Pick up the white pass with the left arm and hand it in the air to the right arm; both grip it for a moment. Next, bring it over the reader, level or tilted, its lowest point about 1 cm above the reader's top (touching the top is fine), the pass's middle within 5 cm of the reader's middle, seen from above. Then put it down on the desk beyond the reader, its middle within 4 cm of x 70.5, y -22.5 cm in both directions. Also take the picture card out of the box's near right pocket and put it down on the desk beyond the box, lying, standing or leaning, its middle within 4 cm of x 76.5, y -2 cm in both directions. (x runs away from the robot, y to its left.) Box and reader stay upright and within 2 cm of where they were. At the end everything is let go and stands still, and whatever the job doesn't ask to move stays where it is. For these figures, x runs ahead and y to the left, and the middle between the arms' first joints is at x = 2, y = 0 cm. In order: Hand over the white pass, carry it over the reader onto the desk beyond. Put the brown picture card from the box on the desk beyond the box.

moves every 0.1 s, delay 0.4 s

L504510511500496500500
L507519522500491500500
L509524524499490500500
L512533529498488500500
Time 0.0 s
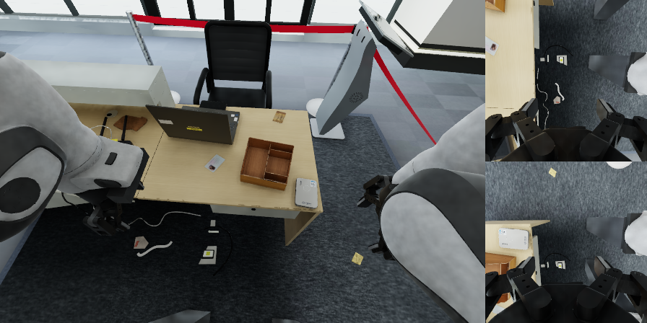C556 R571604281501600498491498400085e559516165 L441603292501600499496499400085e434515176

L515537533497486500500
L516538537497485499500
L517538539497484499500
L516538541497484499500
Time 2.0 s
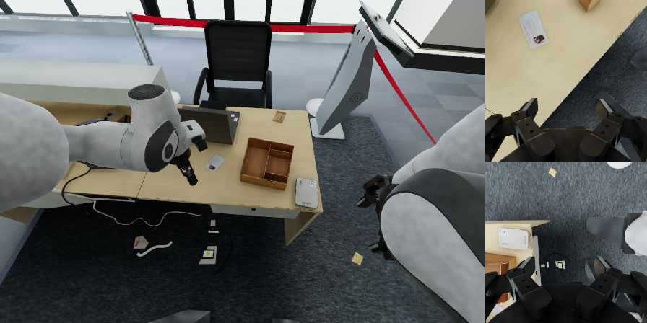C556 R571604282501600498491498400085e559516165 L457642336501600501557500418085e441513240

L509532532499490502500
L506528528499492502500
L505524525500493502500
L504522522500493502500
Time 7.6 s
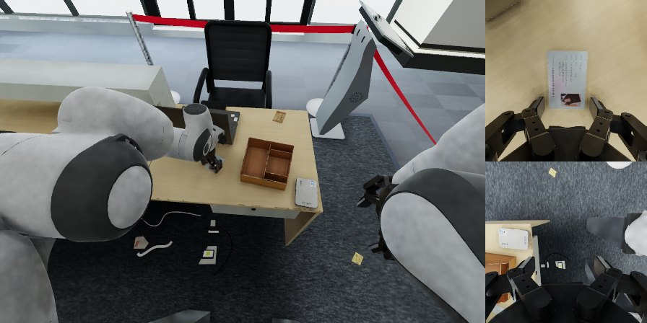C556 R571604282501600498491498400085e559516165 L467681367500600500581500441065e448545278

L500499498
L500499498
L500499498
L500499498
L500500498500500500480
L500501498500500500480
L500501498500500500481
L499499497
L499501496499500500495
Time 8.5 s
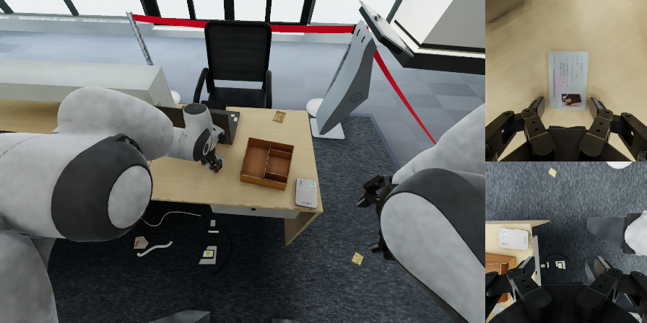C556 R571604282501600498491498400085e559516165 L467681367500600500581500441064e448545278

L499500497499500500495
L499500497
L499500497
L499500497
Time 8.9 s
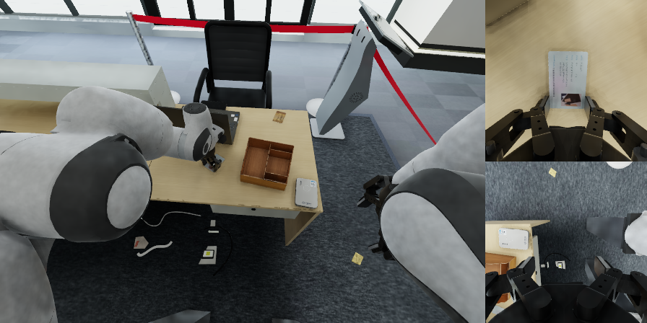C556 R571604282501600498491498400085e559516165 L467681367499600500581501441050e448545278

L499500497
L499500497
L499500498
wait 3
R493503510500500504485 L499486493500503500476
R486507519501500507485 L499472486500507500490
R483509524501500509485 L498465484500508500490
R479513531500499511500 L502457479500512499490
R476515536499499513500 L507453476500515499490
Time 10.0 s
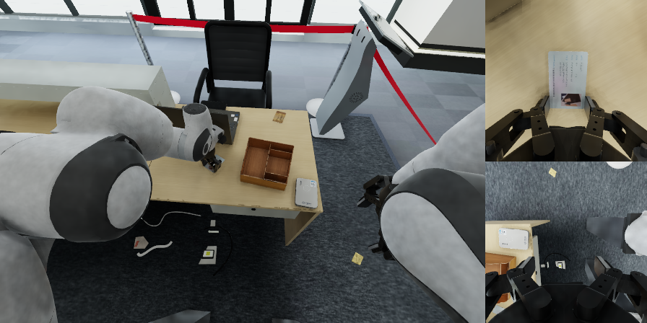C556 R571604282501600498491499400085e559515166 L467681367499600500581500441050e448544277

R475517540499499514500 L510452474500517499490
R473518543499498515500 L517455474500519499490
R472519546500498516500 L521458476500521499490
R475518542500498514500 L521466480501520499490
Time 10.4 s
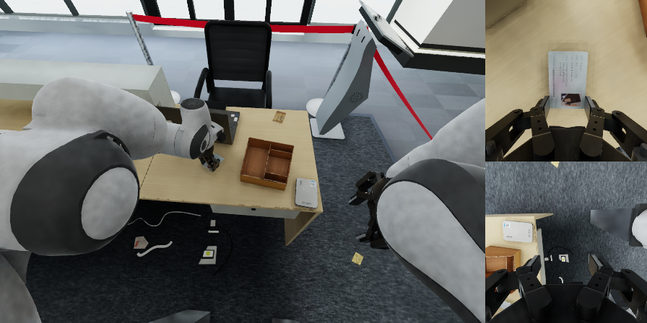C556 R565605287493600501490501401070e560514170 L467671363499600500576501435050e448537272

R475518542500499514500 L524471482501521499490
R474518543500499514500 L526474483500521499490
R476516540500499513500 L525479485500520499490
R475517542500499514500 L528478486500520499490
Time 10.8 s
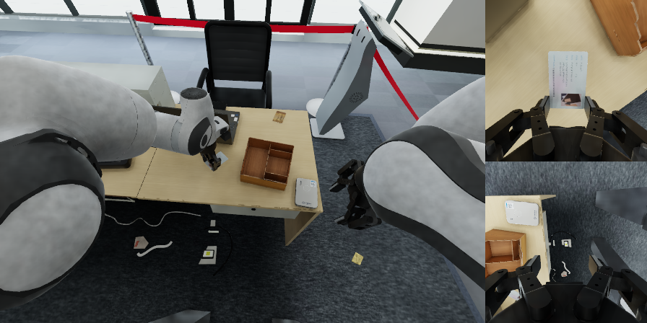C556 R557609298478598503490500400070e563510182 L472658357499600500563500423050e447529264

R474518544500499514500 L529476486501521499490
R477517541501499513500 L527478487501520500490
R477519543501498513500 L528476487501520500490
R475519544501499513500 L529475486501521500490
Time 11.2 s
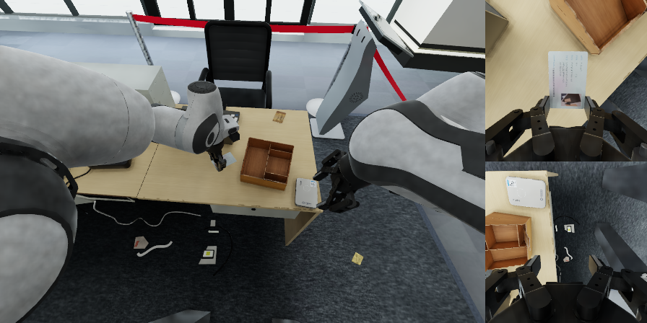C556 R551612307467594503490500400070e565508193 L479652353499600500550500414050e448525260

R477518541501499512500 L527477487500520499490
R476519543501499512500 L529476487500521499490
R476518542501499513500 L528476487500520500490
R477517539501498512500 L527477489501519500490
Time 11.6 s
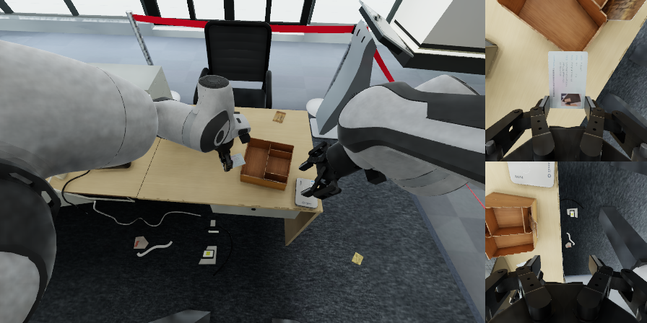C556 R542616318452588504490500400070e564508208 L489645349500600500532500405050e449522255

R483514529500498509500 L520483493501515500490
R485512525500498508500 L518485495501513499490
R486509522500498508500 L515487497500512499490
R486507520500498508500 L514488497500511499490
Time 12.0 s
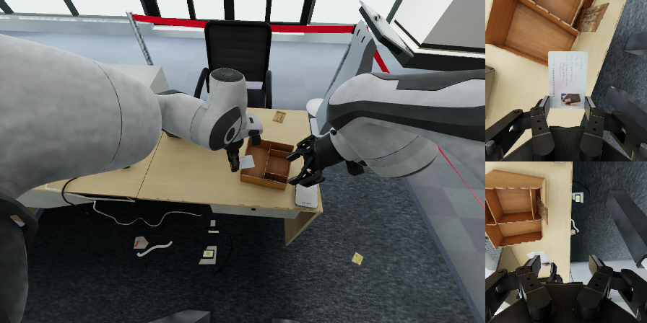C556 R536619327443582506490500401070e563510219 L495639346500600500516500401050e450520252

R487507518500498507500 L514489498500510499490
R489508516500498506500 L514489499500509499490
R490508514500499506500 L513490499500508499490
R490507513500499505500 L513491499500508499490
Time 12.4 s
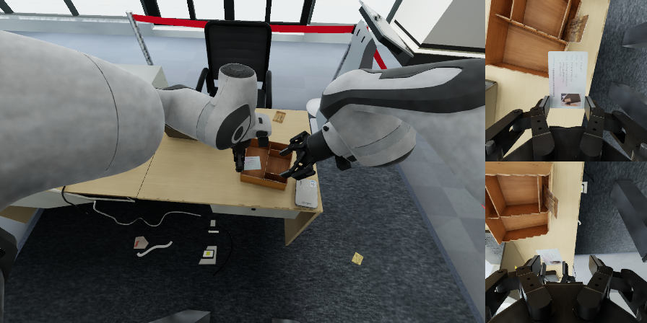C556 R532622334437577506490500400070e561512228 L500635343500600500504500400050e450519250

R490507512500499505500 L512491500500507499490
R490506512500498505500 L512491500500507499490
R491506510500498505500 L510492500500506499490
R493506508500498504500 L509493501500505499490
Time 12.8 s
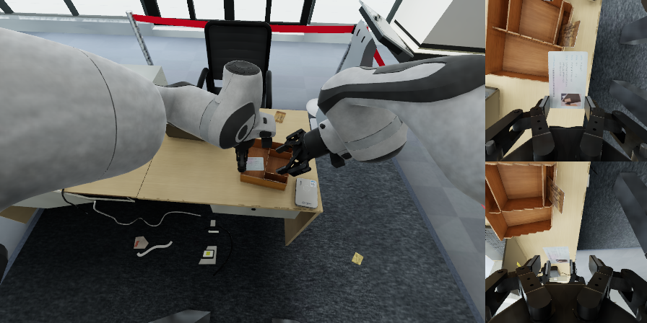C556 R530623338434575507490500400070e561514232 L503633342500600500498500400050e451519249

R494505506500499503500 L507494502500504499490
R495504505500499503500 L506495502500504499490
R496503504 L506496502501504499490
R497503504 L506496502501504499490
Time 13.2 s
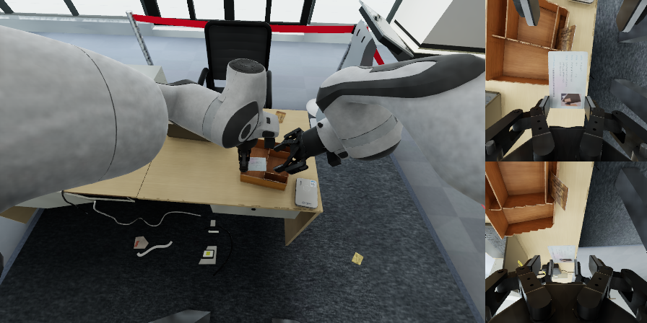C556 R529624339432573506491500400070e561515234 L504632341499600500495500400050e451518248

R499503503 L505496502
R500502502 L504497502
L502499501
hold
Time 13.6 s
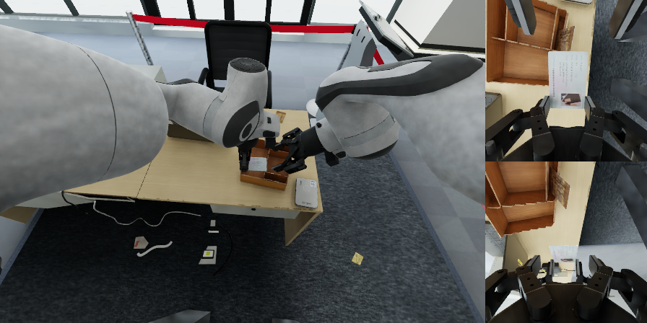C556 R528624340431572506491500400070e560516235 L505632342500600500494500400050e451518248

hold
hold
hold
hold
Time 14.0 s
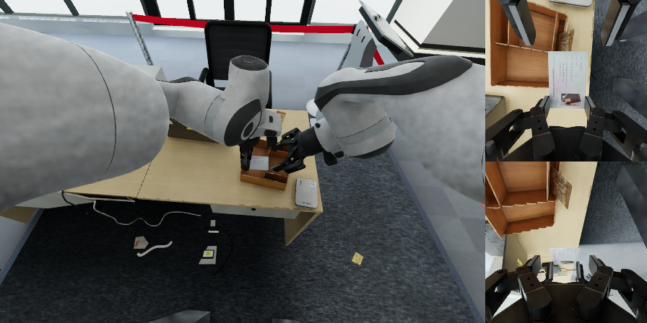C556 R527625341430571506492499400070e560516237 L506631342500600501491501400050e451518248

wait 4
R493505499
R488510500
R487512500
R487516501
R490518502
R491519503501502498500
R492518503501502497500
